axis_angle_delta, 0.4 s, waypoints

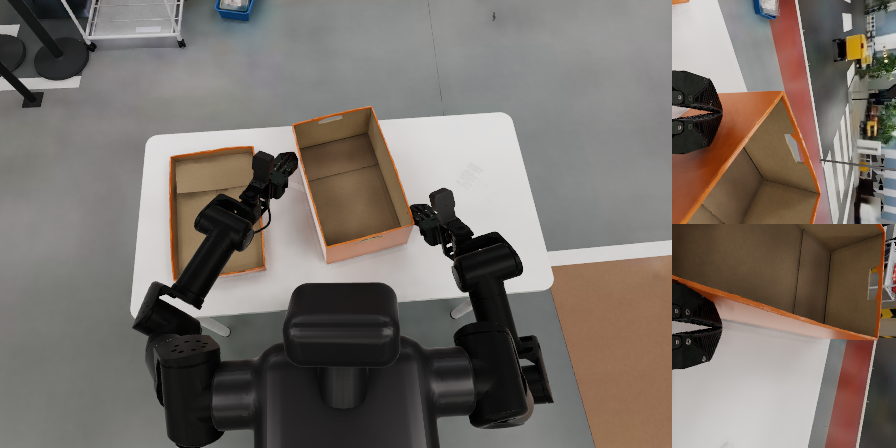R 461 -229 98, 69 27 -67, 37 -93 0, 0. L 649 107 95, 82 -40 -41, -44 -90 0, 0. Camera -6 9 1218, 36 -2 -93, -5 -100 0

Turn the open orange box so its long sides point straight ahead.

right position: -1.6 1.4 0.0; rotation: 0.06 -0.05 -1.00 4.3
left position: 1.3 -0.8 0.0; rotation: 0.00 0.01 -1.00 4.1
